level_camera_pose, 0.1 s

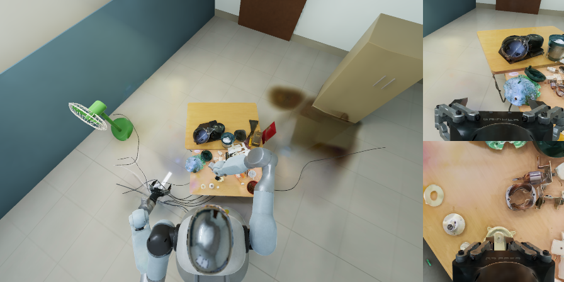R 43 1392 301, 1 100 0, 55 -1 84, 17. L -339 1181 230, 23 58 79, 96 -2 -27, 104. Camera 1432, -1 91 41, 100 1 0
R511848325501600500555499584017 L415795307523558579596498473104

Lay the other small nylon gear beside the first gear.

R511845325501600500555499584010
